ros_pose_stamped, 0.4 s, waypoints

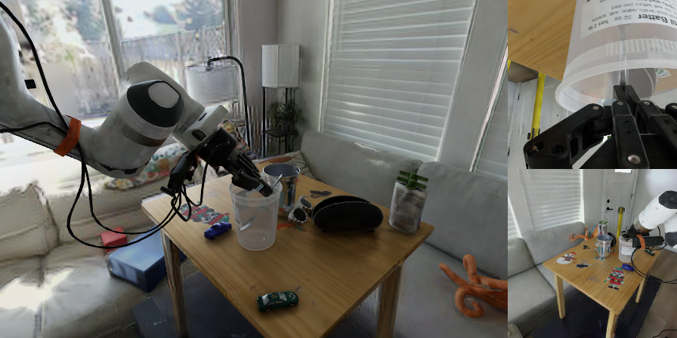R 534 -69 130, 50 -51 -70, 71 70 0, 7. Camera 132 -453 413, 64 67 -39, 72 -70 -2
pose: {position: {x: 0.5336, y: -0.0687, z: 0.1299}, orientation: {x: 0.355, y: 0.852, z: -0.149, w: 0.355}}
gripper: {position: 0.0066}

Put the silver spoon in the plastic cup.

pose: {position: {x: 0.5345, y: -0.0671, z: 0.1306}, orientation: {x: 0.356, y: 0.853, z: -0.148, w: 0.352}}
gripper: {position: 0.0212}
